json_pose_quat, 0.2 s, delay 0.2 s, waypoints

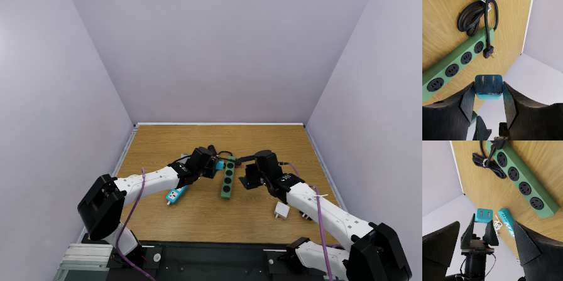R 313 -116 172, 72 28 -63, -62 -13 -77, 81. L 350 -4 144, 72 -26 -64, 62 -18 77, 40. Camera -122 -21 828, 67 5 -74, 3 -100 -3
{"right": {"position": [0.313, -0.116, 0.172], "rotation": [0.364, -0.718, 0.548, -0.226], "gripper": 0.081}, "left": {"position": [0.350, -0.004, 0.144], "rotation": [0.350, 0.731, 0.536, 0.237], "gripper": 0.040}}

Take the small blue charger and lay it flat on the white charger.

{"right": {"position": [0.334, -0.099, 0.190], "rotation": [0.407, -0.671, 0.561, -0.264], "gripper": 0.082}, "left": {"position": [0.369, -0.019, 0.167], "rotation": [0.400, 0.673, 0.561, 0.271], "gripper": 0.025}}
